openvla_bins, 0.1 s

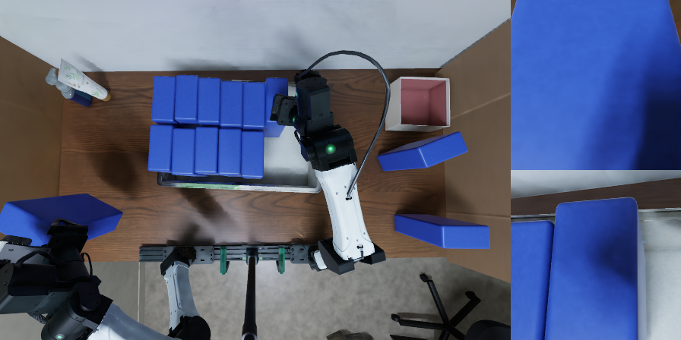R 92 -191 575, -18 -60 78, 97 1 23, 78. L -488 156 499, -75 -36 56, 44 -90 1, 68. Camera 867, 0 -6 -100

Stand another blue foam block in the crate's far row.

138 130 127 128 129 133 255 137 123 123 130 127 135 152
